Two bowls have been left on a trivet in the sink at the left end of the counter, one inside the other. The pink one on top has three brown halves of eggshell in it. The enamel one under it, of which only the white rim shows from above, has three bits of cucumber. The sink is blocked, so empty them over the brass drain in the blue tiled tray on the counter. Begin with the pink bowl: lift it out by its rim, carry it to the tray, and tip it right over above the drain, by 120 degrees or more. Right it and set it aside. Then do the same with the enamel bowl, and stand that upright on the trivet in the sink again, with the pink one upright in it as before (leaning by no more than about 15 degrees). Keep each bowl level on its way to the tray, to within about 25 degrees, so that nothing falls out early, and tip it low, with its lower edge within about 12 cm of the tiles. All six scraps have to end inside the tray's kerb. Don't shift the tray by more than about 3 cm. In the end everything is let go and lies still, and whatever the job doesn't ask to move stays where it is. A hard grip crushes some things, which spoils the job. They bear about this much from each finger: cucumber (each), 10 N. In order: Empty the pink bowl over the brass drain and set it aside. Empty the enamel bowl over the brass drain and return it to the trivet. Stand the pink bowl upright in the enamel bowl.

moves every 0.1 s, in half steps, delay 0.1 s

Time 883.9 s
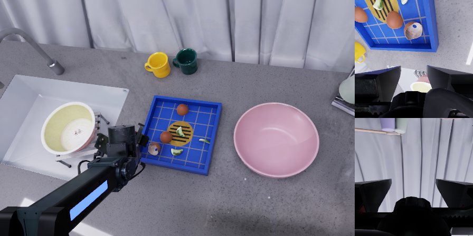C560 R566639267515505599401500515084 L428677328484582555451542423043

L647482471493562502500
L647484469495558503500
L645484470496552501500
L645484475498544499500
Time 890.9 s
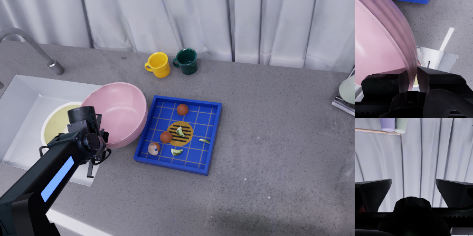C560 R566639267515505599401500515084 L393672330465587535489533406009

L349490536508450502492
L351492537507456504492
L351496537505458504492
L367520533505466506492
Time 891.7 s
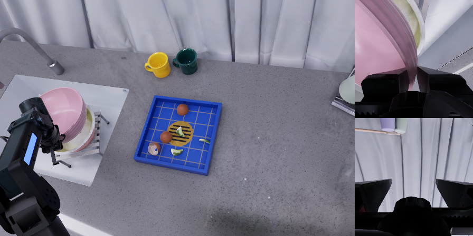C560 R566639267515505599401500515084 L346686338454587516529532410009

L480556517508496507492
L485538516510496507492
L485530514510496507492
L489520509507496506492
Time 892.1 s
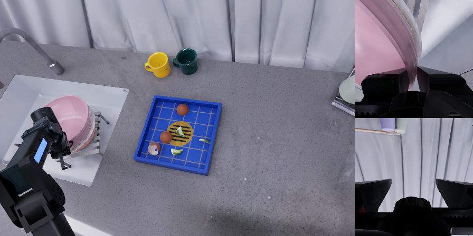C560 R566639267515505599401500515084 L344699339453587517530533411009

L492512506503496503492
L495506503501498502536
L496504501501498502536
L496502499501498502527
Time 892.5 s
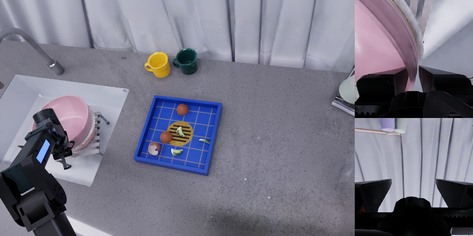C560 R566639267515505599401500515084 L344701340452586518530536412026

L499504496500498500508
L499504496
hold
L499502496
L499502496
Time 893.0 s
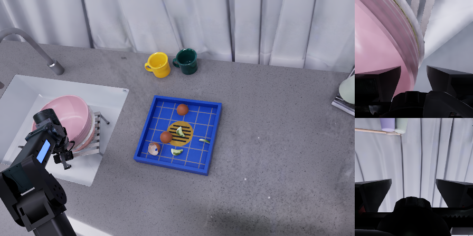C560 R566639267515505599401500515084 L343701341451585519530537412043

hold
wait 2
L503490497
L508482494
L523454492
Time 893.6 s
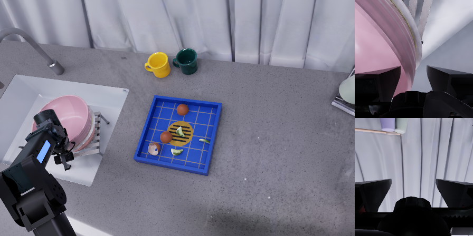C560 R566639267515505599401500515084 L344701339452586518531535412043

L533432493
L545414489501500502514
L554408481501500502514
L554416460499500502533
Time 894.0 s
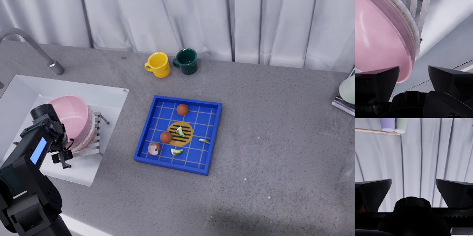C560 R566639267515505599401500515084 L351689337451585518531536412052

L552424445500500500526
L544436442502500501517
L539442447502500501505
L527460464
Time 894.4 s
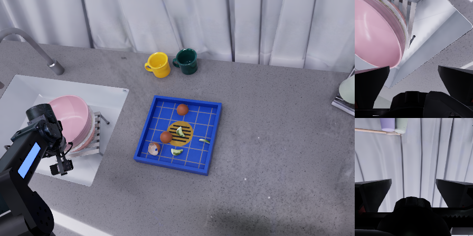C560 R566639267515505599401500515084 L360675326451586518531536412082

L519474479
L509488490
L505492497
L502494501
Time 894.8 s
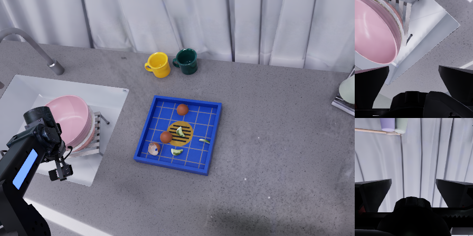C560 R566639267515505599401500515084 L363671322451585518531536412083

L502496501
L501496502
L501494502
L501494502
L499496502
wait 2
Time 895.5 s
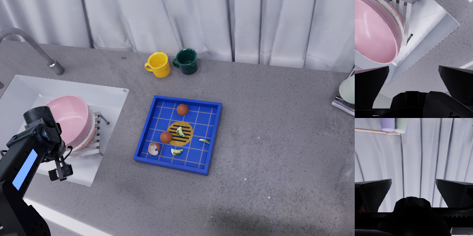C560 R566639267515505599401500515084 L364670322451585518531536412083

hold
hold
hold
hold
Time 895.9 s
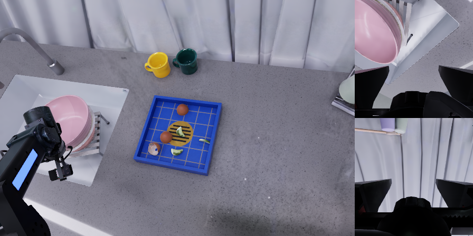C560 R566639267515505599401500515084 L364670322451585518531536412083

hold
hold
hold
hold
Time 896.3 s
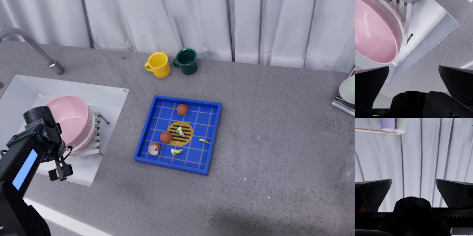C560 R566639267515505599401500515084 L364670322451585518531536412083

hold
hold
hold
hold
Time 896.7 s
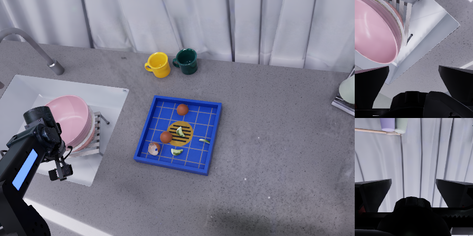C560 R566639267515505599401500515084 L364670322451585518531536412083

done
